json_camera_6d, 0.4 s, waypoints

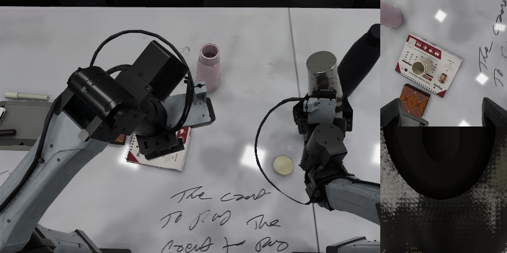R 325 -67 838, 32 -81 49, 89 8 -45, 80. L -41 -1 653, 26 12 96, 26 95 -19, 71. Camera 900, -1 -42 -91
{"right": {"position": [0.325, -0.067, 0.838], "rotation": [-0.324, -0.581, -0.747, 0.889, 0.083, -0.451], "gripper": 0.080}, "left": {"position": [-0.041, -0.001, 0.653], "rotation": [0.929, -0.302, -0.215, 0.265, 0.946, -0.187], "gripper": 0.071}}

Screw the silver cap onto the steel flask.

{"right": {"position": [0.375, -0.058, 0.833], "rotation": [-0.246, -0.614, -0.750, 0.811, 0.294, -0.506], "gripper": 0.040}, "left": {"position": [-0.044, -0.006, 0.657], "rotation": [0.901, -0.384, -0.202, 0.347, 0.918, -0.193], "gripper": 0.071}}
